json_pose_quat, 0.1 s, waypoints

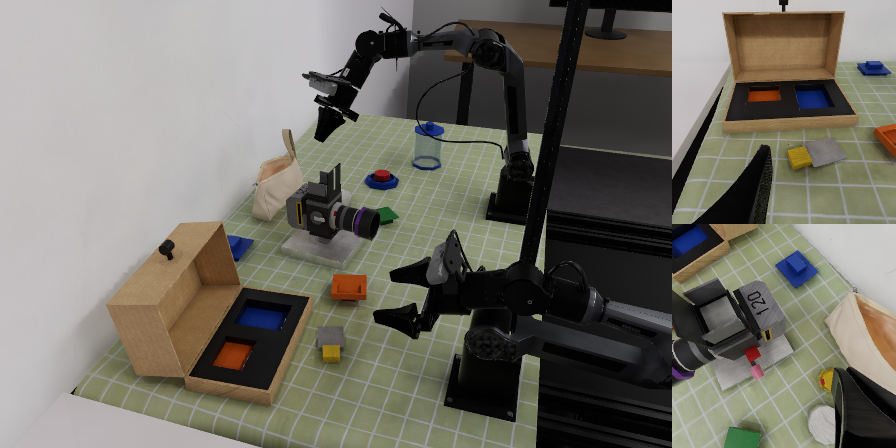R 437 -141 210, 34 48 -81, 80 -60 -1, 0. L 161 302 146, 97 -1 -23, 0 -100 4, 100. Camera 0 1059 745, 27 -81 -52, -95 -32 0
{"right": {"position": [0.437, -0.141, 0.210], "rotation": [0.144, -0.850, -0.426, -0.275], "gripper": 0.000}, "left": {"position": [0.161, 0.302, 0.146], "rotation": [0.016, 0.784, 0.012, 0.620], "gripper": 0.100}}

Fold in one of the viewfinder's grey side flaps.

{"right": {"position": [0.426, -0.104, 0.215], "rotation": [0.157, -0.835, -0.454, -0.269]}}
